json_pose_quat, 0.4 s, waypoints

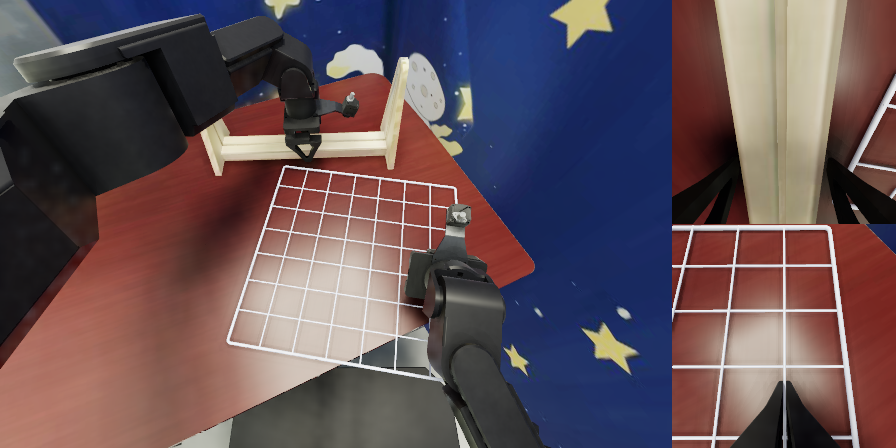R 419 -139 13, 64 -11 -76, -17 -99 0, 2. L 687 81 17, 0 -4 -100, -100 -3 0, 69. Base. Camera 219 24 476, 51 -1 -86, -1 -100 0
{"right": {"position": [0.419, -0.139, 0.013], "rotation": [0.029, 0.934, -0.078, 0.346], "gripper": 0.002}, "left": {"position": [0.687, 0.081, 0.017], "rotation": [0.014, 0.719, -0.695, 0.015], "gripper": 0.069}, "base": [0.000, 0.000, 0.000]}

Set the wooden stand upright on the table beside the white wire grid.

{"right": {"rotation": [0.030, 0.935, -0.079, 0.344], "gripper": 0.000}, "left": {"position": [0.685, 0.081, 0.021], "rotation": [0.011, 0.720, -0.694, 0.004], "gripper": 0.072}}
